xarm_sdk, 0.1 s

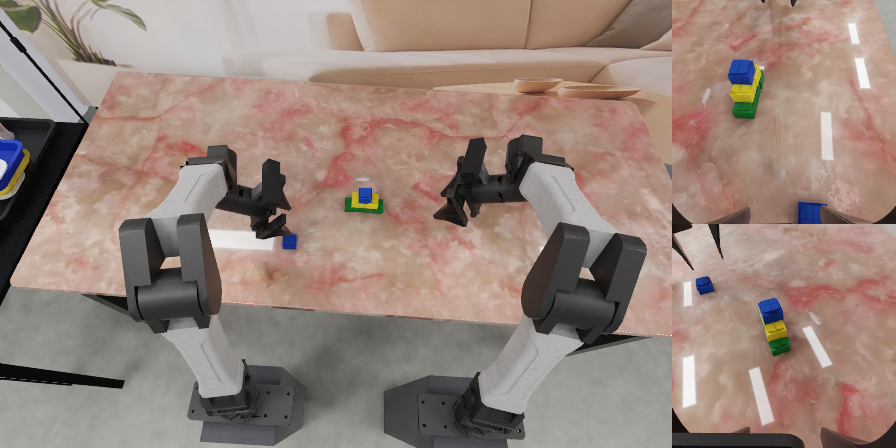R 424 -183 88, 25 77 -59, 94 -34 -3, 63. L 375 172 68, 14 -79 -60, -99 -13 -7, 61. Camera -2 45 787, 46 2 -89, 5 -100 1
right.set_servo_cartesian([424.0, -183.1, 87.7, -177.0, -53.8, 67.9])
right.set_gripper_position(719)
left.set_servo_cartesian([374.5, 172.2, 67.9, -173.6, -52.7, -87.9])
left.set_gripper_position(705)

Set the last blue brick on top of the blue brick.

right.set_servo_cartesian([425.5, -183.2, 107.2, -182.6, -54.5, 72.9])
right.set_gripper_position(724)
left.set_servo_cartesian([359.0, 195.4, 74.7, -167.1, -52.3, -92.9])
left.set_gripper_position(712)
